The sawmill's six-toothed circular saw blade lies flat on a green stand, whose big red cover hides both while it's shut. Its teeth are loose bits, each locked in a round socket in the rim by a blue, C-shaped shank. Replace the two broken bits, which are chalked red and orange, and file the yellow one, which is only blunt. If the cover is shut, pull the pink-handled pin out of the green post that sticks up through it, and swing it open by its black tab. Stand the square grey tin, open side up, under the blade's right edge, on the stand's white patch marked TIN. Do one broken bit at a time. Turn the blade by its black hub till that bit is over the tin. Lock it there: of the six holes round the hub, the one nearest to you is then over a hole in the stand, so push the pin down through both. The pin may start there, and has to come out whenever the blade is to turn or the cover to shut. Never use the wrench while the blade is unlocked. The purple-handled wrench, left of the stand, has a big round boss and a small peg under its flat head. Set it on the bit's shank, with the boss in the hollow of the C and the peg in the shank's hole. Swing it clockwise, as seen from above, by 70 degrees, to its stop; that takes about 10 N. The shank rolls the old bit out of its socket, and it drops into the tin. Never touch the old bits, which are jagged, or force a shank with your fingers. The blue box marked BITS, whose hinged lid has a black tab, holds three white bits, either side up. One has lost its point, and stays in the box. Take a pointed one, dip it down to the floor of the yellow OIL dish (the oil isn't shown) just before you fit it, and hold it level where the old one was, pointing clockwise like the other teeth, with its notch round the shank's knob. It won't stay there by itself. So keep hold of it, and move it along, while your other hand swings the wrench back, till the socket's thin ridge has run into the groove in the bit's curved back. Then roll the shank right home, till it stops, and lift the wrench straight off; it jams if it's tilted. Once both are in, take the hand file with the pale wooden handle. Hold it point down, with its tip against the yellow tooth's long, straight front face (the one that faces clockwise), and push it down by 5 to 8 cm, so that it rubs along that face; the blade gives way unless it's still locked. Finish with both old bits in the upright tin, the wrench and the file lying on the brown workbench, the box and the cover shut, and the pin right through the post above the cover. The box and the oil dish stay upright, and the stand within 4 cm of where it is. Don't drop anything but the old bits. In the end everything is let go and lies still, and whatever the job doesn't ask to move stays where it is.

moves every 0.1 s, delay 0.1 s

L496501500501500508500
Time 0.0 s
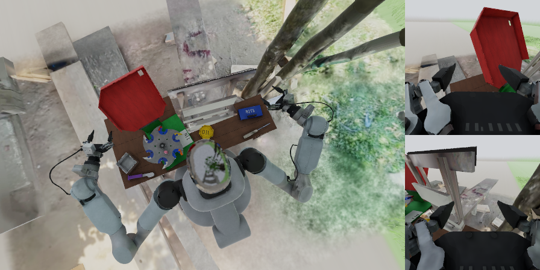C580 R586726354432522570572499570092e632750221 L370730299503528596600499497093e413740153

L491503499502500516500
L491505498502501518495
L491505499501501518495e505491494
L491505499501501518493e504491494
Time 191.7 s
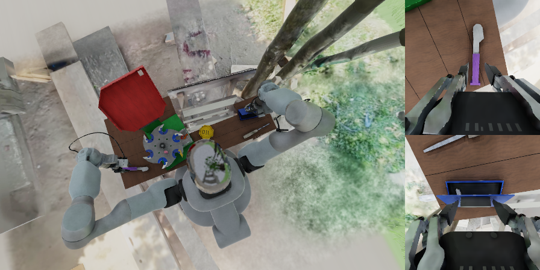C580 R587788343498600500403498477075e591639289 L389789249528595483503482402036e399662197

R502510490
R501511493e489500511
R501511492e486500512
R502509494
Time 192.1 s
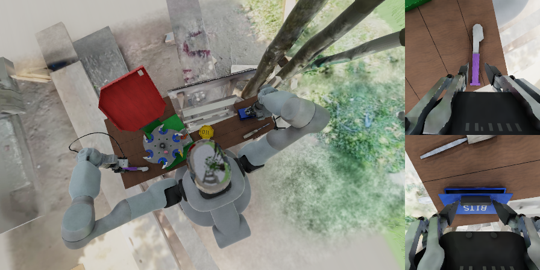C580 R588792340498600500403498477075e588639292 L389789249528595483503482402036e399662197

R501508496
R501507497
R500504498e491500507
R500504498e489500508
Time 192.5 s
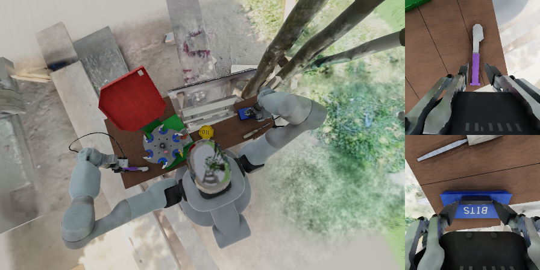C580 R588795339498600499403498477075e586639294 L389789249528595483503482402036e399662197

R501505498
R500506497
R500505498
R500503498
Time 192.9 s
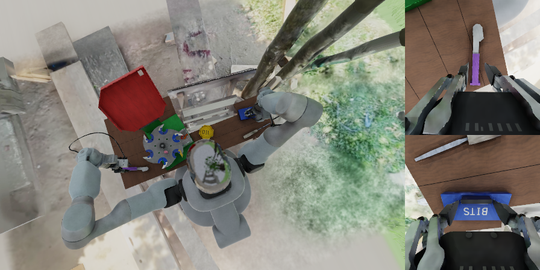C580 R588796338499600499403499476075e584639296 L389789249528595483503482402036e399662197

R500502499
R500502499e496500504
R500502499e495500504
hold
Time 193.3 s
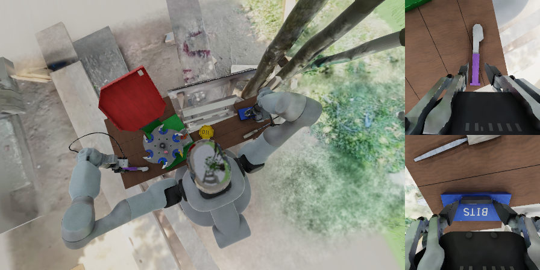C580 R588796338499600499403499476075e583639297 L389789249528595483503482402036e399662197

hold
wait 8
R500496499
R500490499
R501479497499498500500
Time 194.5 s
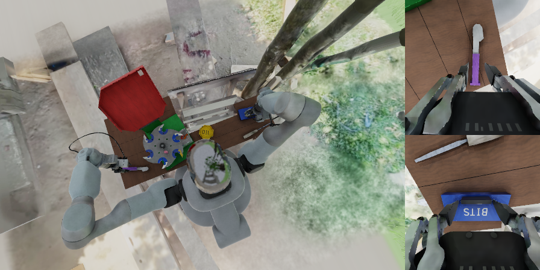C580 R588796338499600499403498477075e582639296 L389789249528595483503482402036e399662197

R502473495499496500500
R505480489499489499500
R508488480498484499500e497493480
R506494476496483499495e496495486
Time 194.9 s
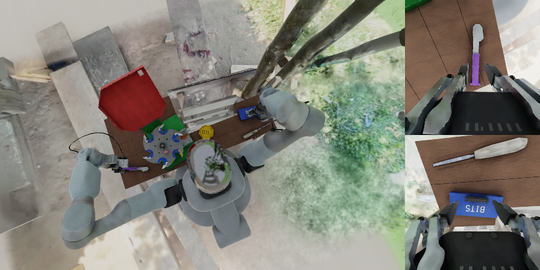C580 R590787334500600497407499464075e582635287 L389789249528595483503482402036e399662197

R506497479496482498495
R502500483496482499494
R500502485496483499500
R498504487495482499500
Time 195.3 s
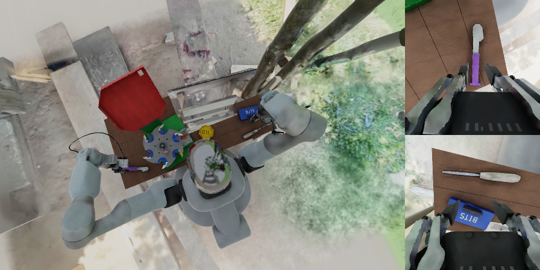C580 R593786326505599491419498441069e581634284 L389789249528595483503482402036e399662197

R496505489495481499500
R496506490495482498495
R495506490494482498495
R495505491494482498495
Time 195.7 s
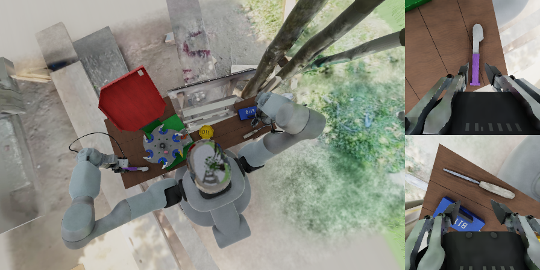C580 R593788322512598485441495420065e580635286 L389789249528595483503482402036e399662197

R495504493495482498500
R495504493494481497500
R494504493494481497500
R494503494494482497495e499503509
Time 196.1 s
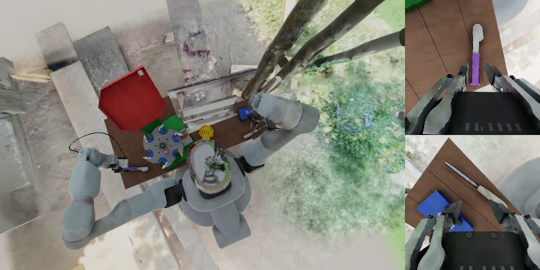C580 R592790320519596482461491408063e578635290 L389789249528595483503482402036e399662197

R494503493494482496500e501503509
R492503494495482496495
R492502494494482496500
R492500494494482495500
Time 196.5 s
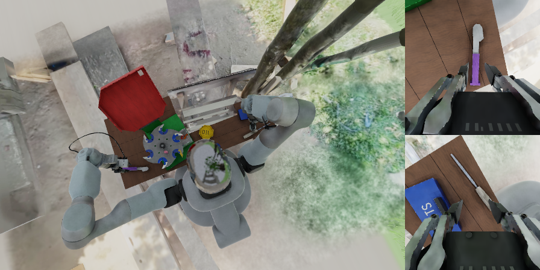C580 R591790318530593481485485402058e575636294 L389789249528595483503482402036e399662197

R492499495495482494500e490502509
R492498494495482493500e491502507
R490498493495482494500
R492497493496483493500
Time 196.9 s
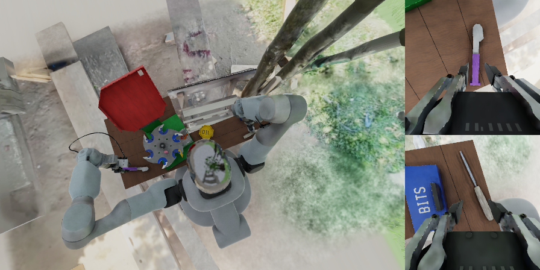C580 R588790317544589484509478403057e569637297 L389789249528595483503482402036e399662197

R493496494497486494500
R494497495497488495500e495502505
R494496495497486494500e493503507
R490496493496484493500
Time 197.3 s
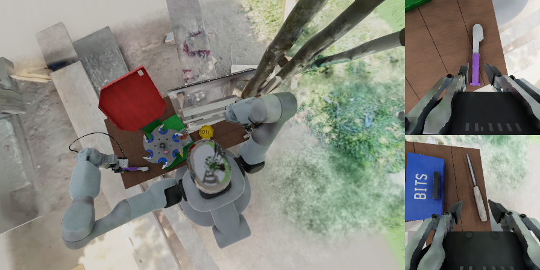C580 R586788315554583490525473407057e562637299 L389789249528595483503482402036e399662197

R494497495498490495500
R498499498499496498500
hold
Re504501502
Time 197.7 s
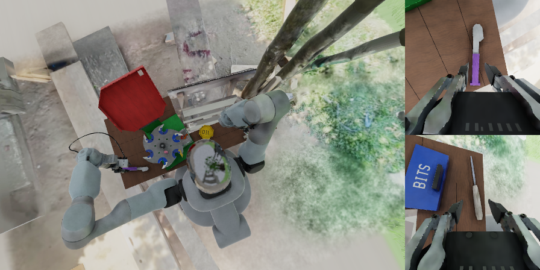C580 R584787314560580495534469411057e558638300 L389789249528595483503482402036e399662197

Re505501502
R498501499
hold
hold
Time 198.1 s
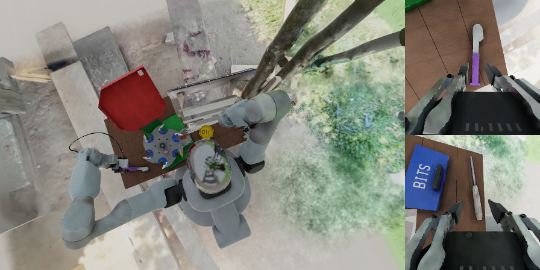C580 R584787314560580495534469411057e558638300 L389789249528595483503482402036e399662197

hold
R505510497500498501488
R510518495500497501488
R512516492499499499491
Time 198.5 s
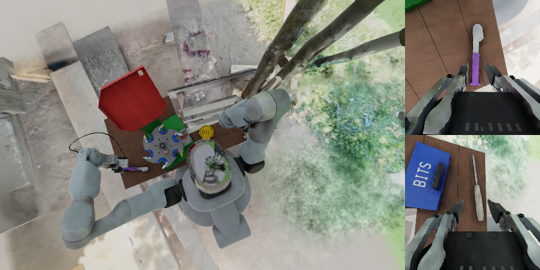C580 R585789314559581497536470412051e559639302 L389789249528595483503482402036e399662197

R509513494499499499491
R507512495500499500493
R506510495500500500495
R505506496
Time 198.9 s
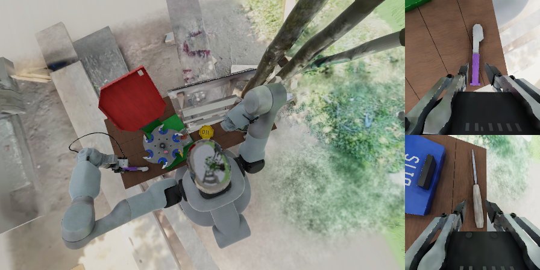C580 R588795312559580498538469413040e558644309 L389789249528595483503482402036e399662197

R504505497e492504505
R503506498e490504505
R504505498
R503504498
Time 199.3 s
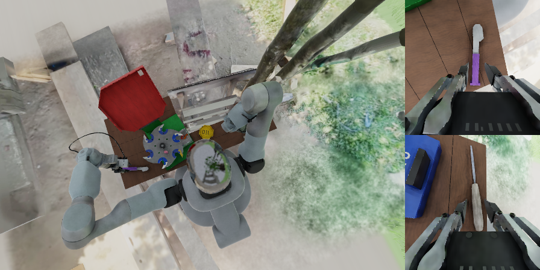C580 R589797311559580497538469413039e557646312 L389789249528595483503482402036e399662197

R503504499
R503505498
R502504499
R501503499500500500461e494501501
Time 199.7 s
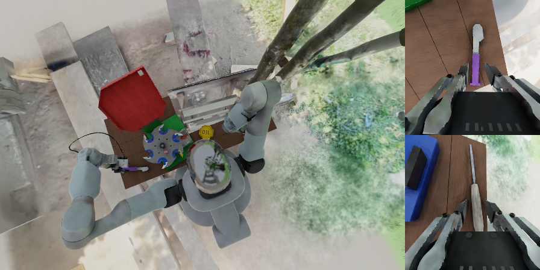C580 R590799311560580498537469413039e556647314 L389789249528595483503482402036e399662197

R500502498499500500462e494500500
R500500497499500500473
R500499500500500500483
R500499501500500500483
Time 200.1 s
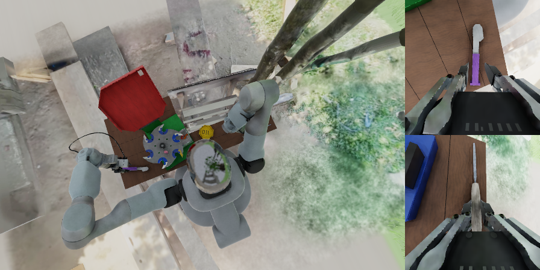C580 R590799310560580497537469413018e555647314 L389789249528595483503482402036e399662197

R500500501500500500483
hold
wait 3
R495478505
R490457508500500501490
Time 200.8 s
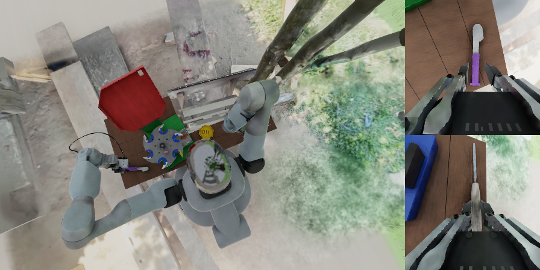C580 R590798310560580496537468413018e556646312 L389789249528595483503482402036e399662197

R477464510499501507490
R468480506497502511490e542484467
R472489506498501510490e543495484
R469491503498501511490
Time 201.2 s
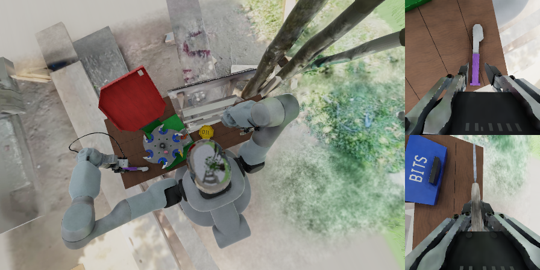C580 R581786312552585492538468414018e565636295 L389789249528595483503482402036e399662197

R466489500496500512490
R464487501496500513490e534501488
R478492501498501507490e527504496
R477492500498499507490
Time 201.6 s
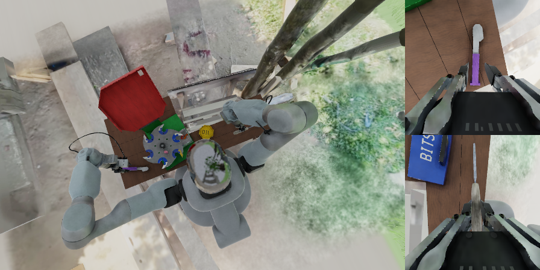C580 R569782311539591486542469415018e577635289 L389789249528595483503482402036e399662197

R471488495496498509490
R465485496496499511490
R477490498497499507490
R477490498498498507490
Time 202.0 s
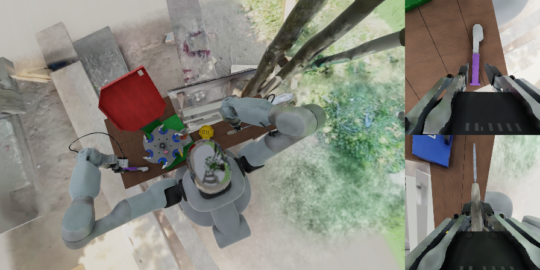C580 R558778309528594481547469417018e584636287 L389789249528595483503482402036e399662197

R470486494496498509490
R466484494496497510490
R478490497498498506490
R478489496498498506490
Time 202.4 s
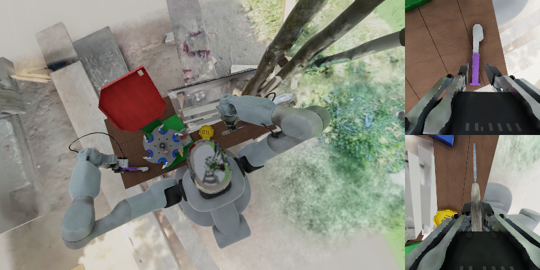C580 R547773307518596477553471420018e588637286 L389789249528595483503482402036e399662197

R471485492496497508490
R467483493496497510490
R478489496498498507490
R478488496498498506490
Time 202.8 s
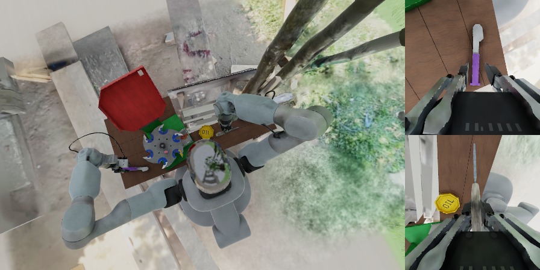C580 R536768304509596472558473424018e591638286 L389789249528595483503482402036e399662197

R471484492496497508490
R468483492496496509490
R479489495497498506490
R479488495497498506490
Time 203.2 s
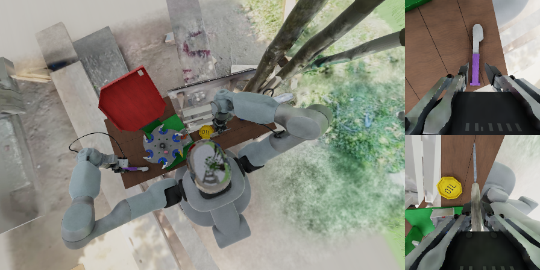C580 R526763301500595468564475427018e592639288 L389789249528595483503482402036e399662197

R472484492496497508490
R468481491496496510490
R480487494497497506490
R473483492496497508490
